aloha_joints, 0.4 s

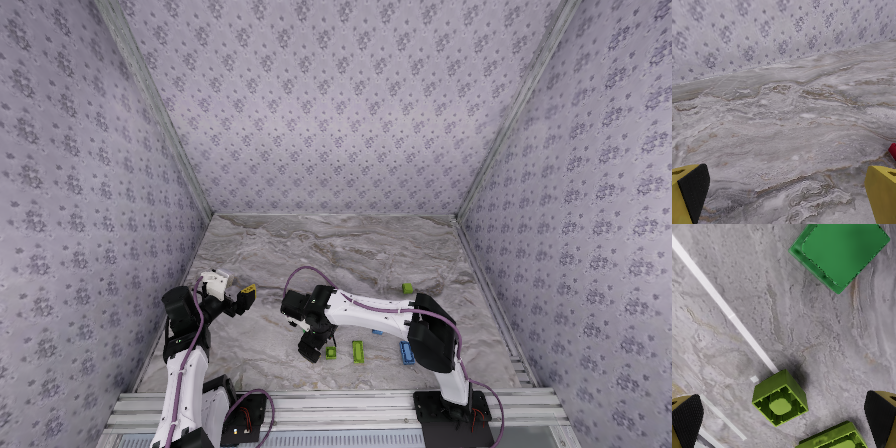R joints 66 117 94 -66 0 7, 160 56 66, 2 1 -100, 86 -52 1, 83. L joints 22 46 22 1 48 17, 287 293 187, 86 -43 -27, -45 -89 1, 81. Camera -119 37 875, 68 -3 -73, -2 -100 3
[0.387, 0.807, 0.380, 0.024, 0.844, 0.297, 0.87, 1.160, 2.049, 1.645, -1.145, 0.007, 0.115, 0.89]

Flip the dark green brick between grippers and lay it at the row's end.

[0.387, 0.807, 0.380, 0.024, 0.844, 0.297, 0.88, 1.136, 2.151, 1.886, -1.209, 0.064, 0.506, 0.90]
